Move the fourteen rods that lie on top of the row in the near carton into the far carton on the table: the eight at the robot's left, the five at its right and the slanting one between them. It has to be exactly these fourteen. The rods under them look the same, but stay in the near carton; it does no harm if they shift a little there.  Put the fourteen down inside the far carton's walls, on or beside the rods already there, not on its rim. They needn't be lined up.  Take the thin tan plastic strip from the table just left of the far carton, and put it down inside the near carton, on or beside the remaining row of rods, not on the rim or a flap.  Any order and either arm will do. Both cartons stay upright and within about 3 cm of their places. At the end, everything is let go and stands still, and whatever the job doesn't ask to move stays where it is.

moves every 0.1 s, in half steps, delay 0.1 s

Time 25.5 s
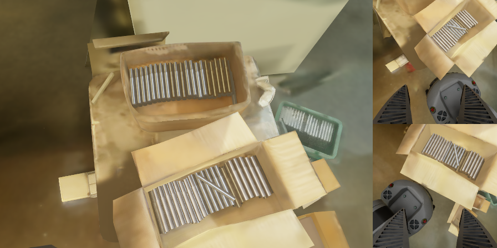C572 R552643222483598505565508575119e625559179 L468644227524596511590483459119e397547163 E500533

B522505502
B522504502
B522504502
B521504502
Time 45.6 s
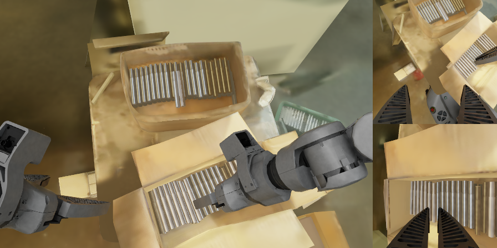C572 R517678262454588488581548533019e606585220 L458644263524596512591483462119e388547196 E500533

R498500504
R498500504
R498500504
hold
hold
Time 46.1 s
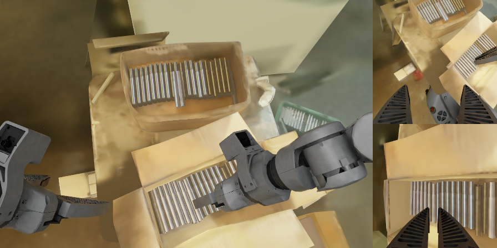C572 R517678262454588488581548533019e606585220 L458644263524596512591483462119e388547196 E500533

hold
R496508504
R489516507
R485518509
R485518507
R490516503
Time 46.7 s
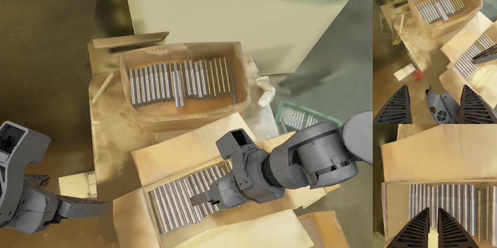C572 R514681264453588488581548533019e604586221 L458644263524596512591483462119e388547196 E500533

R492514501
R494510499
R496508498
R500508496498500500495e499490506
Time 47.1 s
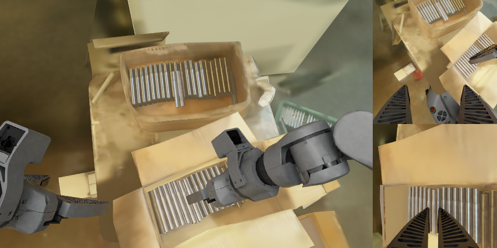C572 R513683264453588488581548533019e602587221 L458644263524596512591483462119e388547196 E500533

R500506496498500500495e501488506
R500500500500500500493
R503502494498498498494
R502502496500498498495
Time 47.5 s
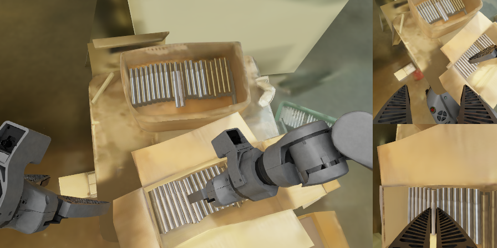C572 R513683264453588488581548533010e602586222 L458644263524596512591483462119e388547197 E500533

R502502496500498500495
R502502496498500500495
R502502496498500500505
R501500494
